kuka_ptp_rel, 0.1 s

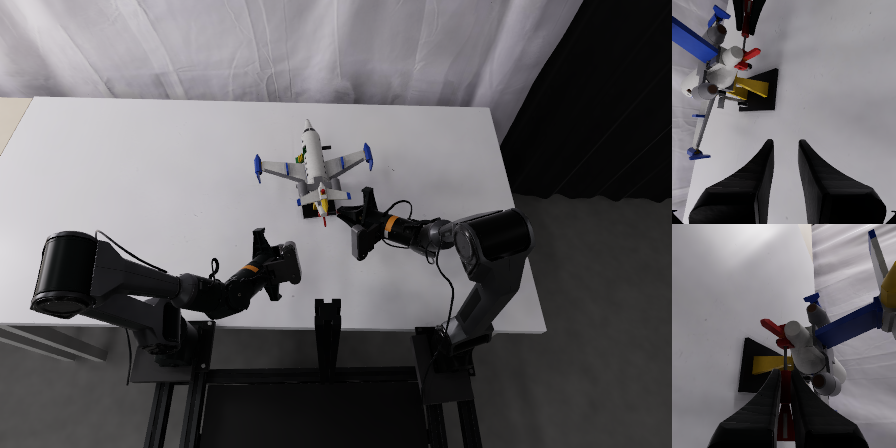R joints 12 99 -26 -48 -54 -50, 292 -57 123, 49 79 -36, 49 8 87, 9. L joints -82 76 -18 -87 -41 107, 186 82 116, 72 -33 -60, -68 -21 -70, 20. Camera -191 -29 918, 49 -1 -87, 2 -100 2

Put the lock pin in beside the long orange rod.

R: PTP_REL {A1 0.56, A2 -0.01, A3 0.00, A4 0.60, A5 0.15, A6 -0.19}
R: GRIP(0.0)
L: GRIP(20.8)
